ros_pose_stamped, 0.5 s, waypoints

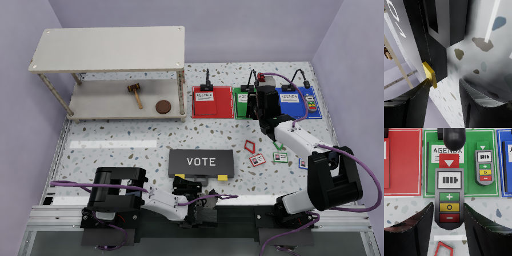R 392 -234 124, 83 -1 -56, -2 -100 0, 40. L 120 69 28, 80 0 -60, -60 2 -80, 43. Camera -176 -5 964, 49 2 -87, 0 -100 -2
right_pose: {position: {x: 0.3925, y: -0.2336, z: 0.1237}, orientation: {x: 0.882, y: -0.009, z: 0.470, w: 0.003}}
right_gripper: {position: 0.0399}
left_pose: {position: {x: 0.1203, y: 0.0686, z: 0.0277}, orientation: {x: -0.626, y: 0.637, z: -0.314, w: 0.321}}
left_gripper: {position: 0.0434}

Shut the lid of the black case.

right_pose: {position: {x: 0.3925, y: -0.2337, z: 0.1237}, orientation: {x: 0.882, y: -0.010, z: 0.471, w: 0.004}}
right_gripper: {position: 0.0000}
left_pose: {position: {x: 0.1214, y: 0.0700, z: 0.0254}, orientation: {x: -0.622, y: 0.633, z: -0.322, w: 0.329}}
left_gripper: {position: 0.0428}
